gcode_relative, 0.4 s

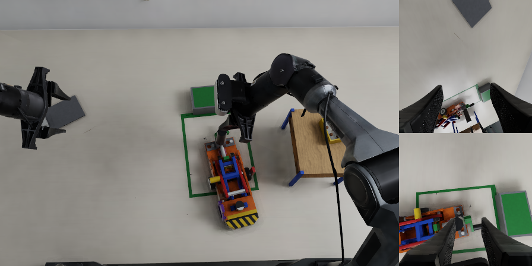R 354 -63 137, 0 51 -86, 100 2 1, 37. L 347 300 191, 26 -34 -90, 93 -15 33, 67. Camera 3 3 850, 41 -1 -91, -2 -100 0

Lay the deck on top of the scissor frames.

T1 G91 G1 X0.0 Y0.0 Z0.0 A0.0 B0.0 C0.0 S36.4
T2 G91 G1 X-0.4 Y44.0 Z-3.9 A-4.8 B2.9 C15.0 S66.7
